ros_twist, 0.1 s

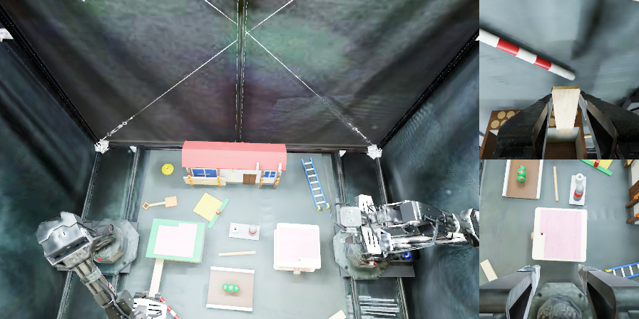R -4 -302 343, 1 46 -89, 100 1 1, 38. L -165 281 50, 39 -2 -92, 8 100 1, 27. Camera -216 4 1238, 43 -1 -90, 2 -100 2

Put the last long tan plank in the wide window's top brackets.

right_twist: {linear: {x: 0.000, y: 0.000, z: 0.000}, angular: {x: 0.00, y: 0.00, z: 0.00}}
right_gripper: {position: 0.038}
left_twist: {linear: {x: -0.046, y: 0.004, z: -0.005}, angular: {x: 0.00, y: 0.00, z: 0.00}}
left_gripper: {position: 0.019}
